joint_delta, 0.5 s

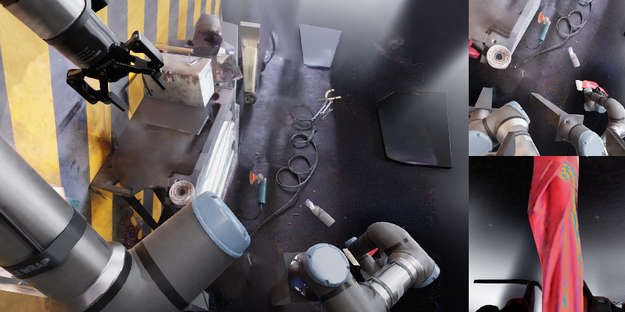R joints -157 -207 -56 33 112 -215, 239 -867 340, 59 -39 -71, 44 89 -12, 45. L joints -51 -72 -48 -157 71 28, 241 163 1530, 11 -33 -94, 19 -92 34, 87. Camera -126 5 1850, 57 -2 -82, -6 -100 -2

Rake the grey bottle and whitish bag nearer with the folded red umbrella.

R486526429514507499461
